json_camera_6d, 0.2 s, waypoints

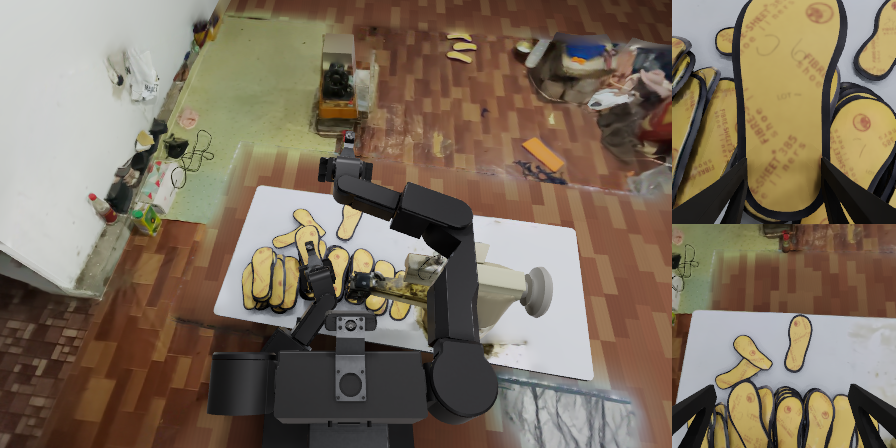R 25 -145 1168, -1 -5 100, 99 11 2, 99. L -69 145 1303, -16 -9 98, 95 -27 13, 52. Camera 1312, 2 -50 -86
{"right": {"position": [0.025, -0.145, 1.168], "rotation": [0.115, -0.992, -0.047, 0.993, 0.114, 0.021], "gripper": 0.099}, "left": {"position": [-0.069, 0.145, 1.303], "rotation": [-0.255, -0.958, -0.129, 0.954, -0.271, 0.125], "gripper": 0.052}}

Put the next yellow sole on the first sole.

{"right": {"position": [0.025, -0.145, 1.168], "rotation": [0.111, -0.993, -0.044, 0.994, 0.111, 0.018], "gripper": 0.100}, "left": {"position": [-0.028, 0.069, 1.260], "rotation": [-0.125, -0.916, -0.382, 0.988, -0.148, 0.031], "gripper": 0.042}}
